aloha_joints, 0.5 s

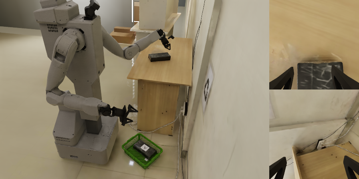R joints 26 -4 -15 117 -102 -32 -27, 452 -278 738, 85 32 -41, -38 -14 -91, 88. L joints 38 18 47 -65 -69 53 59, 635 759 842, 50 26 -83, 34 -93 -9, 58. Torso joints -389. Base. Head 25 40. Camera 657 -1340 1707, -15 81 -56, 98 19 0
[0.671, 0.307, 0.819, -1.141, -1.197, 0.921, 1.035, 0.65, 0.461, -0.070, -0.269, 2.048, -1.773, -0.566, -0.468, 0.98, -0.389, 0.000, 0.000, 0.000, 0.441, 0.693]

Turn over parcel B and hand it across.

[0.929, 0.380, 0.984, -0.666, -1.259, 0.872, 0.775, 0.65, 0.461, -0.070, -0.269, 2.048, -1.773, -0.566, -0.468, 1.00, -0.389, 0.000, 0.000, 0.000, 0.441, 0.693]
